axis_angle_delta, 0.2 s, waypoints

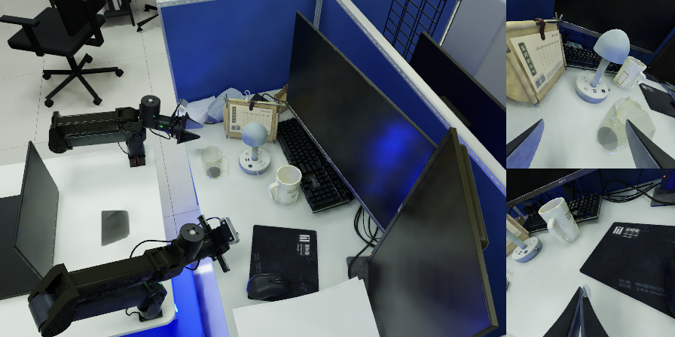R 264 -192 109, 83 36 -41, 23 -91 -33, 0. L 233 243 120, 92 -33 -22, -23 -90 37, 89. Camera 178 -733 1075, 16 62 -77, 97 -25 0

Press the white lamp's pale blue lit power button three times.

right position: 1.2 3.7 0.5; rotation: 0.60 0.42 0.68 6.3
